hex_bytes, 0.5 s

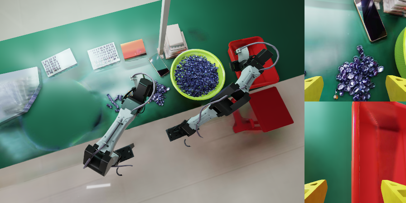R 544 820 427, 17 78 61, 91 -36 21, 60. L -37 778 254, 15 76 64, 93 -32 17, 69. Camera 956, 0 98 21, 100 0 0

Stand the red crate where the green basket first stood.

73C7E4A027EA8167F85D48068047F180080080047C
